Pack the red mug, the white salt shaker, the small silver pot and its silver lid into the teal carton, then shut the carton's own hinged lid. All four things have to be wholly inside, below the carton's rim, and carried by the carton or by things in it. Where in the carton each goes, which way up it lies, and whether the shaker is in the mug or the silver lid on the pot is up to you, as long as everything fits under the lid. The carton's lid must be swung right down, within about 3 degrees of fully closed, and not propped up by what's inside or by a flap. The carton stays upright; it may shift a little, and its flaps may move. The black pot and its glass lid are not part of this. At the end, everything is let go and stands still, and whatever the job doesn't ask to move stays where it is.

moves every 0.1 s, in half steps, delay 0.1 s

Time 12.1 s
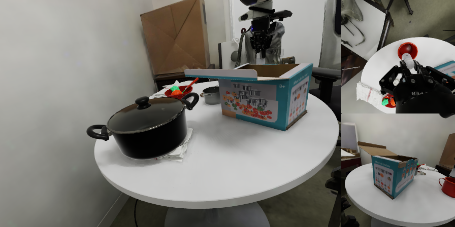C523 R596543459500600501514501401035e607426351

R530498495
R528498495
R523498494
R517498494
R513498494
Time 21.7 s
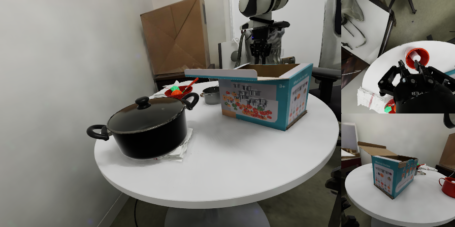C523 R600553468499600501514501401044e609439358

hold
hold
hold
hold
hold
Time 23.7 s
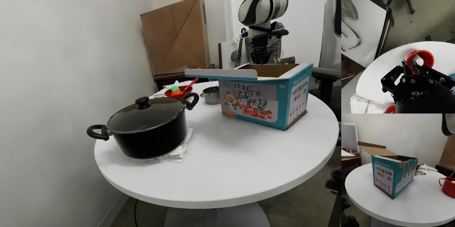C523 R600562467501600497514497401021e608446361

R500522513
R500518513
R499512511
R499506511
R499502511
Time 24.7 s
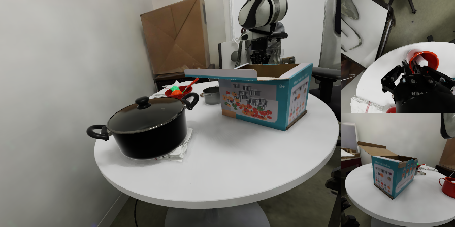C523 R600564469501600499514499401021e608448361

hold
hold
R500502500501500502479
R499502498500500500479
R499502498500500500483
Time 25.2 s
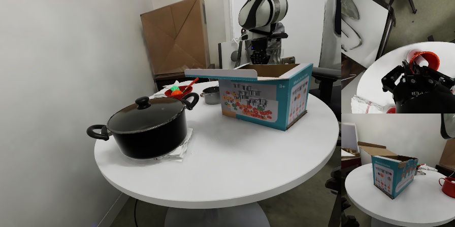C523 R600565469500600500514500401013e608448362

R499500498500500500493
R501502497500500500494
R501502497500500500494
R501502497500500500495
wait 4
R501474496
R500448494
R486418471500494500495
R473390443498488501494
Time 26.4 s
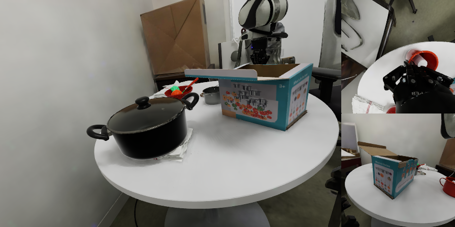C523 R600563469500600501514500401006e608446361

R459372412498482501494
R449364388497476499495
R462396401497480499494
R463398392497478499495
R465400385497476499495
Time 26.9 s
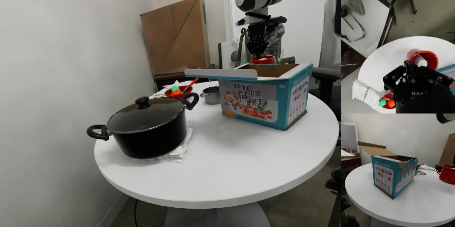C523 R592546461500600501521501402006e607429353

R460392378497474499495
R456380371497472499495
R469404397497478499495
R469404392497478499495
R469404386497476499495
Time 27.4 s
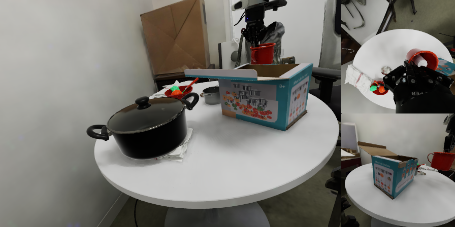C523 R583530446500600501533501406006e606413340

R467418378497476499495
R464426375496476499495
R464438375495478497495
R481456403495482497495
R481470403495484497495
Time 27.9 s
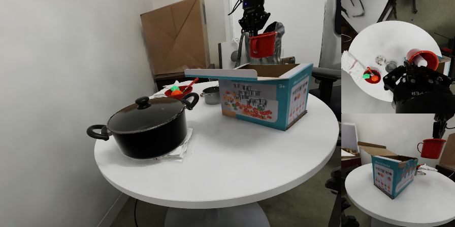C523 R575519430499600502543502410006e607403327

R479480402497482499495
R472486394497482499495
R477486415499484498495
R474486414500484500495
R475488418500484500495
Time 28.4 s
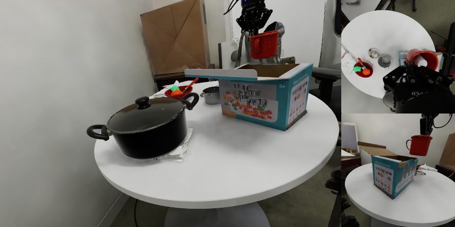C523 R569518417500600500550500414006e607398318

R476490419500486500495
R477490423500486500495
R487488441502490499495
R490486449503490501495
R494486456503492501495
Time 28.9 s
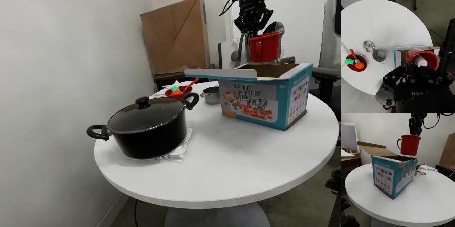C523 R563519406501600499556499417006e606395312

R495488458501492502495
R494488462500494500495
R493488465500494500495
R493488466501494502495
R493488466
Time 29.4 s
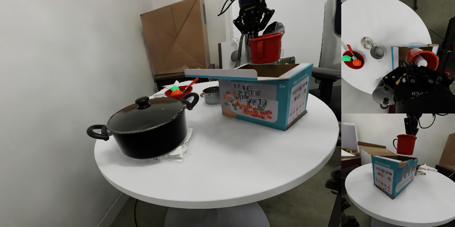C523 R562519401501600500558499419006e607394309

R494488468
R497486472
R499486477
R500486481
R501486483
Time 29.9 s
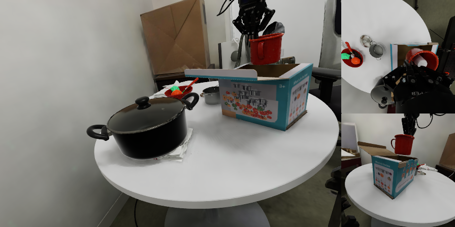C523 R561519399501600500559500420006e607394308

R501486483
R501488483
R499488485
R500490487
R498492488
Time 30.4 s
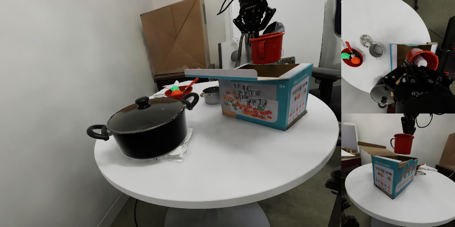C523 R561518398501600500560500420006e607393307

R499492490
R499492490
R499492490
R499492490
R499492490
R499492490
R501494491
R503496495
R504500499
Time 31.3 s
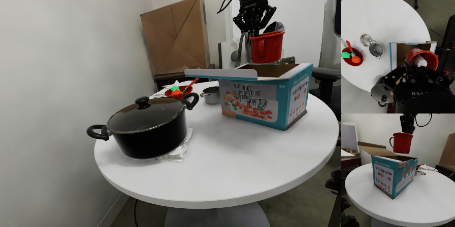C523 R560517397500600501559501420006e607393305

hold
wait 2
R501530497
R503558495
R503586495
R503604495
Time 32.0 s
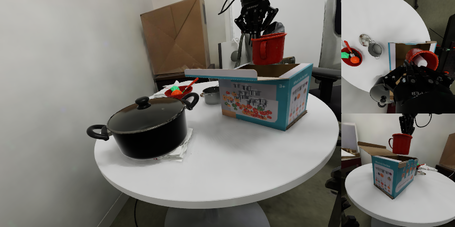C523 R561520396500600500559501419006e607393306

R503614497
R503586501
R503584503
R506586504
R507594502
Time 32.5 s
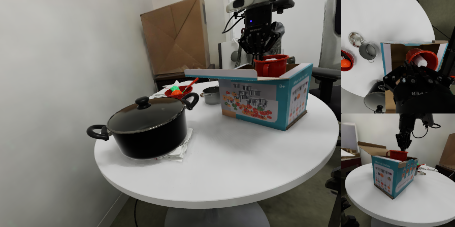C523 R562536394499600499559500419006e604396314

R515600489
R522596478
R519574481
R517562482
R514550485
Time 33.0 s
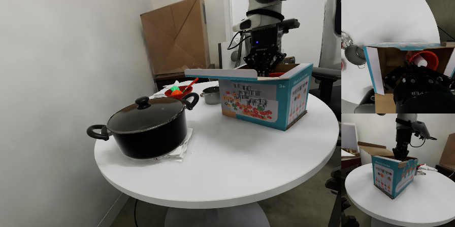C523 R565551390499600499559500419006e602400322

R515546487
R513542487
R506540494
R502538499
R499534503
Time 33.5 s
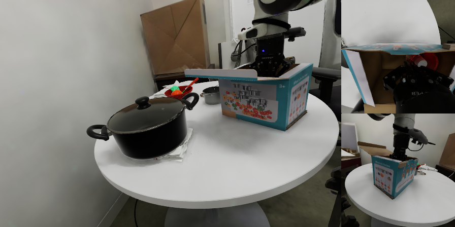C523 R568557387499600499559500419006e601402325

R497534503
R497534505
R497534505
R496530506
R496524506
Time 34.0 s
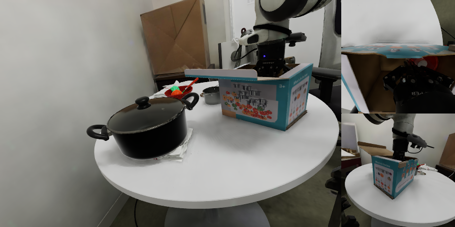C523 R568561386499600499559500419006e600404327

R494518508
R492514509
R493512511
R493512511
R495512510
R495512510
R495512510
R492512509
R492512509
R492512509
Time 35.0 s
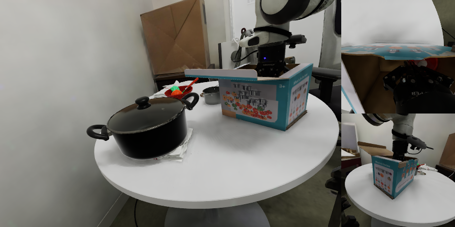C523 R569562386499600500560500420006e600405328

R494510508
R494510508
R494510508
R494510508
R494510508
R494508508
R494508508
R496506506
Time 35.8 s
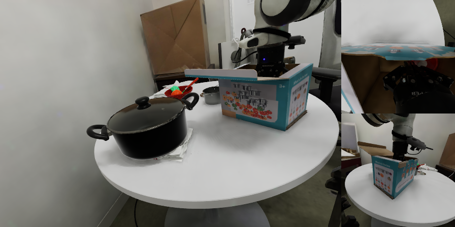C523 R568563386500600500560500420006e600405329

R497504503
R497502503
R497502503
R497502503
hold
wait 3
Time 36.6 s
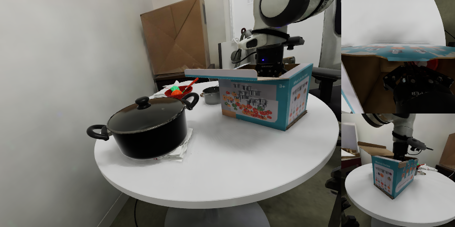C523 R568563387500600500560500420006e599406329

hold
hold
R499502498500500500514
R499502498500500500513
R499502498500500500512
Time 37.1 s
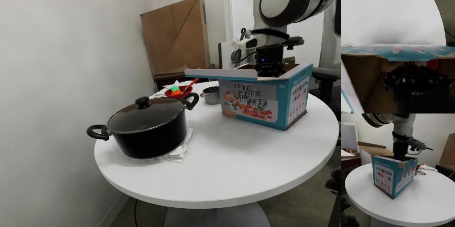C523 R568563387500600500560500420012e599406329

hold
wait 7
R502470499
R502440499
R502394499
R503354495
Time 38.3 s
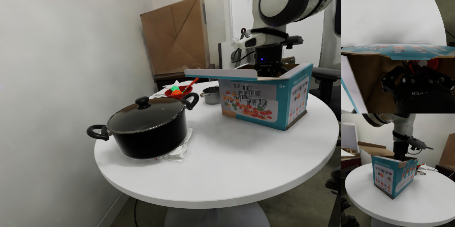C523 R567561388500600501560501420019e600405328

R491334511496494499500
R479332526496488499500
R470364543496482501500
R463400554494480502500
R459432562492478502500
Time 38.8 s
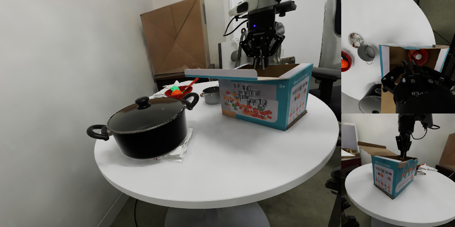C523 R565538394501600503562502422019e605396314

R466462545490482503500
R462480552490482503500
R457492560490482503500
R448496574490480503500
R457498560490482503500
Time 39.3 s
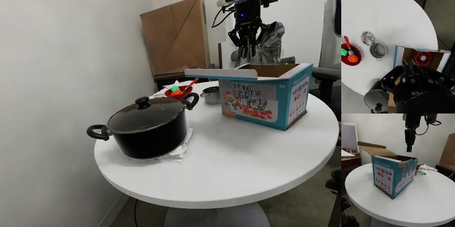C523 R558528406501600504570502428019e603398317

R454500565490482501500
R451502570490480501500
R446500581492478501500
R456500567492482501500
R456512567492480501500
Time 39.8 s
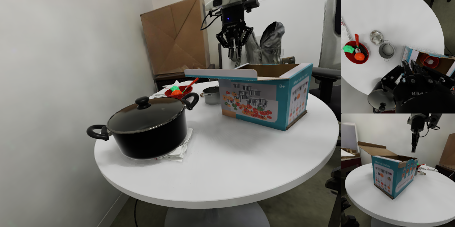C523 R551528418501600503576502434019e600404326

R455524569492476501500
R456526565492476501500
R460548553492476501500
R469560540492476501500
R477566526494478500500
